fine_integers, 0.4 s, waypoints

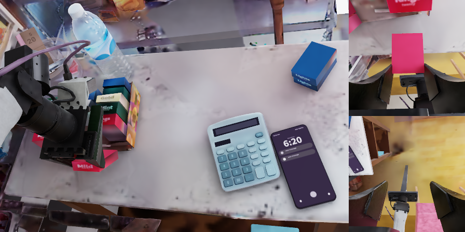R 280 -356 313, 46 1 -89, -1 -100 -2, 87. L 217 382 107, 12 -3 -99, 0 -100 3, 59. Camera 5 2 699, 44 31 -84, 14 -95 -27
27961,-35566,31296,-30367,238,-7404,8700,21693,38212,10680,31012,80,1908,5925

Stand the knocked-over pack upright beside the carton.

27951,-35557,31298,-30365,244,-7400,8700,22052,27879,10870,30766,-189,-6167,1909
